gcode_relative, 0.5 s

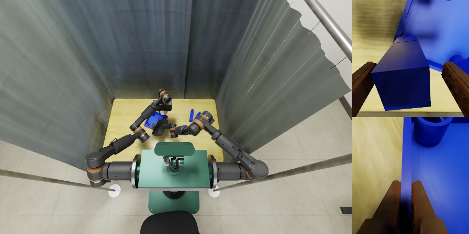R 407 182 23, 25 61 -75, 93 -37 0, 6. L 512 95 120, 0 1 -100, -2 100 1, 49. Camera -133 2 1233, 48 -1 -88, 0 -100 1

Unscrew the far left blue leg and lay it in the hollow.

T1 G91 G1 X1.1 Y-0.3 Z0.3 A-0.2 B-0.1 C-0.2 S0.0
T2 G91 G1 X27.0 Y59.0 Z46.7 A-0.9 B-0.6 C21.9 S49.5
